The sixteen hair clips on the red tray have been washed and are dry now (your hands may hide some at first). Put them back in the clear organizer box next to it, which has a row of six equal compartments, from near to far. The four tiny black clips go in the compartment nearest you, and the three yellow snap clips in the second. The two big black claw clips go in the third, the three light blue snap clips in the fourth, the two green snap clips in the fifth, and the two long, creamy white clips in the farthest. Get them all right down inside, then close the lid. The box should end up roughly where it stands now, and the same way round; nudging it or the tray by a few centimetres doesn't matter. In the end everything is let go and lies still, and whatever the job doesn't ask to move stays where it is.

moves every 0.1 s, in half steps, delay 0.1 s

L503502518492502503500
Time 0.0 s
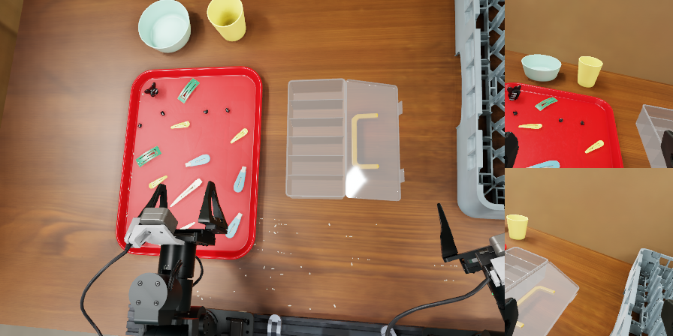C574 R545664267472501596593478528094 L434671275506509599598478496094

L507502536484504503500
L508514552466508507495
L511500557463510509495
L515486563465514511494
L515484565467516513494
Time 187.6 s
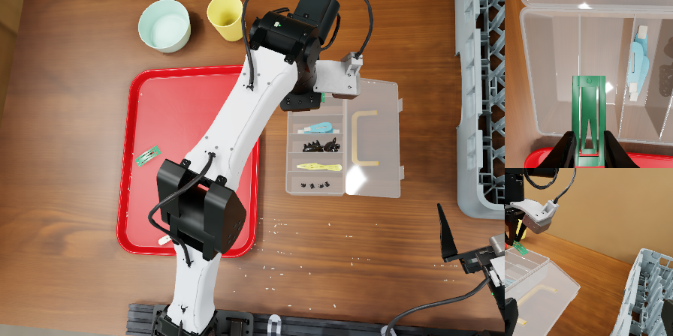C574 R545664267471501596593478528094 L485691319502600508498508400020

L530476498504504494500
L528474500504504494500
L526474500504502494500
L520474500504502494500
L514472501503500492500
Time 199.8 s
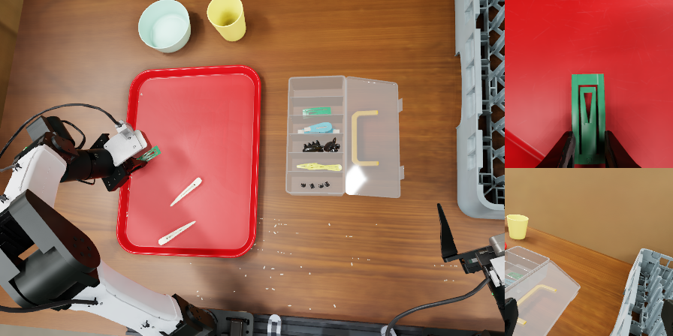C574 R545664267471501596593478528094 L394713297536590525552503415021

L498504500498500502494
L498504500498500502495
L498504498498500500495
L498492498502500502507
L498478498504500504500
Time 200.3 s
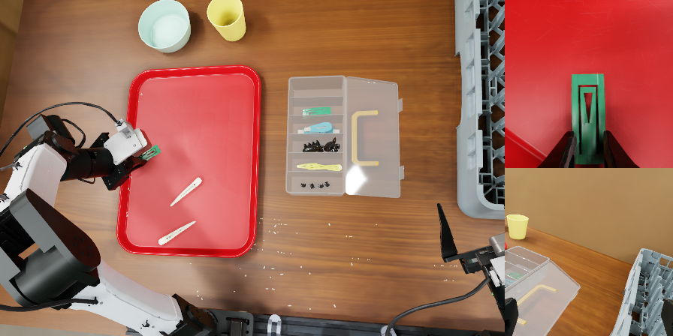C574 R545664267471501596593478528094 L393713298536590525552503415020

L498454500511500507500
L496430500519500511500
L508406503517502511500
L525394506513506507500
L543386511507510508500
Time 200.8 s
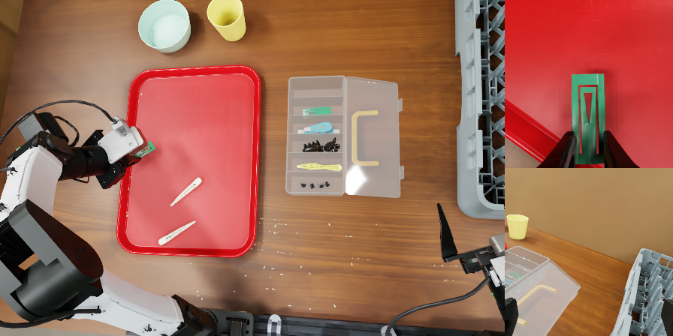C574 R545664267471501596593478528094 L393707298532590528551508415020

L546374522505514512500
L563372531507518515500
L577380538509518517500
L587412531507516515500
L582436526505512514500
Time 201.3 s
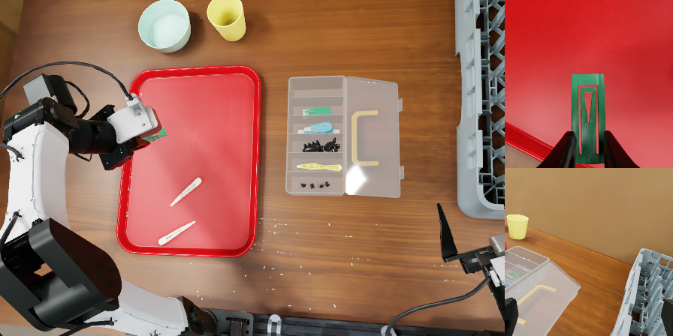C574 R545664267471501596593478528094 L407689303530593521538508408020

L576450520503508512500
L574456520505508512500
L576460522505508510500
L578466522505508510500
L578470522503508510500
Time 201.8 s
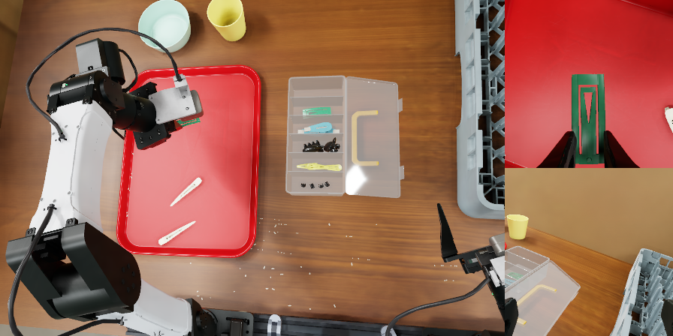C574 R545664267471501596593478528094 L425685308523596516527510404020

L578478520501508508500
L576486520499508508500
L576490520499508508500
L578488520499508508500
L578486520499508508500
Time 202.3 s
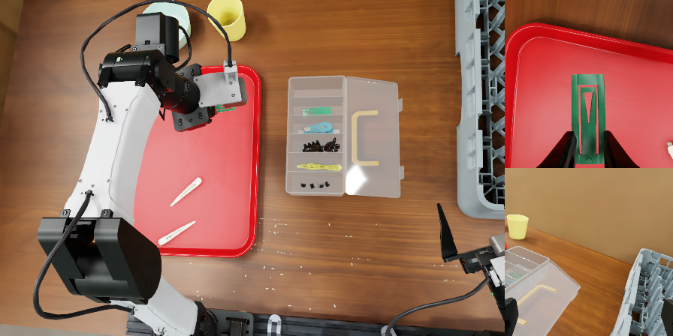C574 R545664267471501596593478528094 L443684314518597514516511402020

L576488520501508508500
L576490518501508508500
L575492514501510510500
L577494512501510510500
L579496510501510510500
